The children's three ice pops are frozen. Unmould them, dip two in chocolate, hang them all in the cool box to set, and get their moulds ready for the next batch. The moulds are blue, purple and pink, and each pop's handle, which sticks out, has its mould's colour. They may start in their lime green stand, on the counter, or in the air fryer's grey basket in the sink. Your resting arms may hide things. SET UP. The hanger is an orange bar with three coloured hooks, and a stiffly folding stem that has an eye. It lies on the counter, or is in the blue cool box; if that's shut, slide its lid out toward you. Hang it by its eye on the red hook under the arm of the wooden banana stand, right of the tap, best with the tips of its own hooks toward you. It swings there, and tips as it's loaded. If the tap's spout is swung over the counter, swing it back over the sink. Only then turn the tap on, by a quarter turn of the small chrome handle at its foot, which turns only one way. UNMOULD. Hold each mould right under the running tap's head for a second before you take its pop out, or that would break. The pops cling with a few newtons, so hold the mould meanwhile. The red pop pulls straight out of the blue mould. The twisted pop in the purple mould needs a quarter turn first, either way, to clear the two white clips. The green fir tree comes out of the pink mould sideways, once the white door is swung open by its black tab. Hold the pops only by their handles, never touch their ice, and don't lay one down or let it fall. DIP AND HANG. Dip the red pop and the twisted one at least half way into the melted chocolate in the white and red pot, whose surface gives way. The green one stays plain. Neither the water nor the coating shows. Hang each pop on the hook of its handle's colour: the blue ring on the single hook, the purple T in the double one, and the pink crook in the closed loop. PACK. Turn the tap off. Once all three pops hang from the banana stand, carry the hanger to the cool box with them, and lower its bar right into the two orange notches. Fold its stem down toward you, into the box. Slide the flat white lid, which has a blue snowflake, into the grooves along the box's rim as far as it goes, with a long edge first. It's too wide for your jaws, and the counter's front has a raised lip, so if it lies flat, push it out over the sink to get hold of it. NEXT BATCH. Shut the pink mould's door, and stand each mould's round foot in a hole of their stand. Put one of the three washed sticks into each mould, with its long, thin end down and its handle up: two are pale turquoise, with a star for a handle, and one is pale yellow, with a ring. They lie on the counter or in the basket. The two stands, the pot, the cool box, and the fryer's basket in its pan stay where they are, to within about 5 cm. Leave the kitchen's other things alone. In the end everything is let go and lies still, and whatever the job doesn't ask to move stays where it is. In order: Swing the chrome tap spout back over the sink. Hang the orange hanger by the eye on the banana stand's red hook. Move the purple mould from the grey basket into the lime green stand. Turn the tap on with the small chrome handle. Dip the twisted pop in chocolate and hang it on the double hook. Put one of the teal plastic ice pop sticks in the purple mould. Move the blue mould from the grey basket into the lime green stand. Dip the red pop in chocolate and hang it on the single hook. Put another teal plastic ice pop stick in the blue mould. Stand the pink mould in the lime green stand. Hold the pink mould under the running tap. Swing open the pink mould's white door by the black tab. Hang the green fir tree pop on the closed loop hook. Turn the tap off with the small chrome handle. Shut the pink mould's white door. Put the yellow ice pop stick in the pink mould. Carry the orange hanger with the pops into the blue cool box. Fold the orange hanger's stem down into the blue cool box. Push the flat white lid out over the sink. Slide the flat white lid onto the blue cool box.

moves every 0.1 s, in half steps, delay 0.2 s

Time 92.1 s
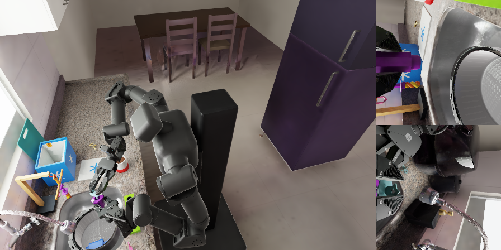C543 R390732386467532411406493532025e405692527 L390758390432546558435500424033e509753357

R502514498
R502514498
R502516500
R502516500
